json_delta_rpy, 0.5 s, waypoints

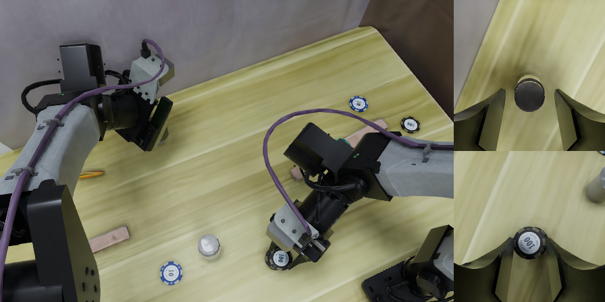R 126 -56 44, -31 78 -55, 94 35 -3, 39. L 451 63 57, 27 -63 -73, -91 -42 2, 60. Camera 56 80 702, 40 -18 -90, -41 -91 0

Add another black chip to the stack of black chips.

{"right": {"position": {"x": 5.5, "y": 2.0, "z": -11.7}, "rotation": {"roll": 0.0, "pitch": -1.5, "yaw": 0.0}, "grip": 0.30}, "left": {"position": {"x": 0.0, "y": 0.5, "z": -14.0}, "rotation": {"roll": -0.4, "pitch": -0.6, "yaw": -0.1}}}
